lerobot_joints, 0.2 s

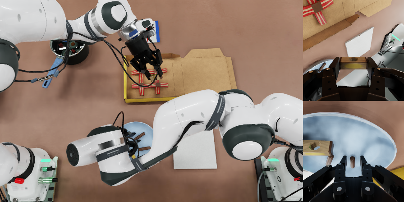R joints 69 67 34 -60 -48 85 -20, 113 101 19, 32 -47 -82, 83 56 0, 34. L joints -33 26 -10 -107 -47 113 0, 333 13 184, -58 -46 -67, -6 -80 60, 52. Camera -108 16 1032, 36 1 -93, 0 -100 -1
{"right_j1.pos": 68.6, "right_j2.pos": 66.9, "right_j3.pos": 34.5, "right_j4.pos": -59.8, "right_j5.pos": -47.8, "right_j6.pos": 84.8, "right_j7.pos": -19.6, "right_grip.pos": 39, "left_j1.pos": -32.9, "left_j2.pos": 25.8, "left_j3.pos": -9.7, "left_j4.pos": -107.0, "left_j5.pos": -47.0, "left_j6.pos": 112.9, "left_j7.pos": 0.3, "left_grip.pos": 59}

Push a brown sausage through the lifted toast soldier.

{"right_j1.pos": 68.5, "right_j2.pos": 66.8, "right_j3.pos": 34.5, "right_j4.pos": -60.0, "right_j5.pos": -47.8, "right_j6.pos": 84.4, "right_j7.pos": -19.7, "right_grip.pos": 39, "left_j1.pos": -31.7, "left_j2.pos": 26.9, "left_j3.pos": -10.6, "left_j4.pos": -106.9, "left_j5.pos": -48.5, "left_j6.pos": 113.4, "left_j7.pos": 1.1, "left_grip.pos": 13}
